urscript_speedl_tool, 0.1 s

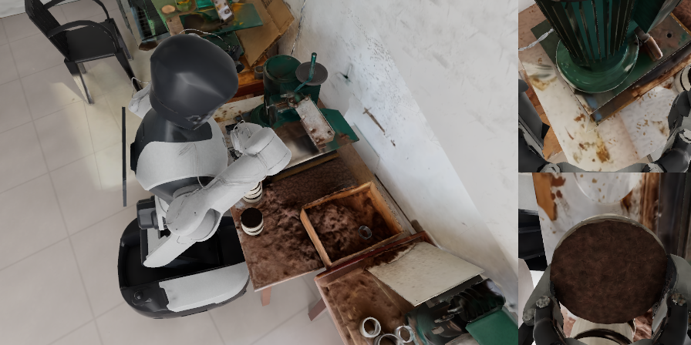R -81 1198 822, -11 94 32, 95 0 31, 91. L -90 1011 1094, 80 58 -16, -20 1 -98, 120. Camera 1317, 0 85 52, 100 1 0

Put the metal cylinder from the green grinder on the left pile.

speedl(in_tool([-0.009, -0.004, 0.034, 0.01, 0.03, 0.02]), a=5) # right
rq_move(147) # right
speedl(in_tool([0.000, 0.000, 0.000, 0.00, 0.00, 0.00]), a=5) # left
rq_move(0) # left
